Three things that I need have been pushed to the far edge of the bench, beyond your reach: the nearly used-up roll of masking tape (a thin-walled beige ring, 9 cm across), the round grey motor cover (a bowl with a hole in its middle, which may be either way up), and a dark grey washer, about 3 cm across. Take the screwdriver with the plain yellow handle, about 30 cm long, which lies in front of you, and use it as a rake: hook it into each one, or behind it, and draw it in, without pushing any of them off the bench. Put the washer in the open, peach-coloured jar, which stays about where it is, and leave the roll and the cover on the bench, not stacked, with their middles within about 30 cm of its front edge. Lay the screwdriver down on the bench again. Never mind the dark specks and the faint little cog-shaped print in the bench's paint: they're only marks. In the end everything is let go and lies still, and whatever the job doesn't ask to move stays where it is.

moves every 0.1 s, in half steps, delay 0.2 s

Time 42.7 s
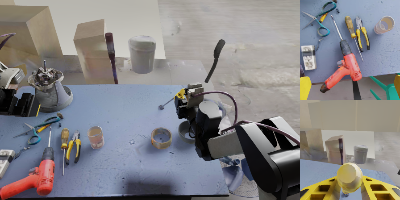C541 R531625402474493596596498526022 L409605356506589544600497491094

R444476434498480502490
R454476444498482502490
R447476437496480501490
R448478431496480501490
R459478441498484502490
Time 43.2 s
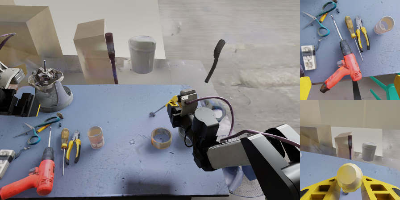C541 R522625392465496594594498535022 L409605356506589544600497491094

R454480434498482502490
R454480430496480501490
R465480440497484504490
R460482435496480501490
R456482430496480501490
